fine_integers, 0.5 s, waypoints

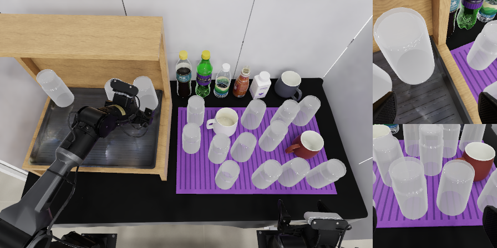R 97 -313 191, 87 -3 -49, -4 -100 -1, 101. L 381 138 240, 60 -29 -74, -42 -91 0, 77. Camera -1 -5 865, 46 0 -89, -1 -100 -1
9695,-31304,19143,27020,-643,15768,10060,38127,13804,23980,27278,-6070,10459,7657

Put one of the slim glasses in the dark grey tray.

9695,-31309,19151,27015,-642,15772,10060,34061,-980,15944,24915,-10190,9702,7690
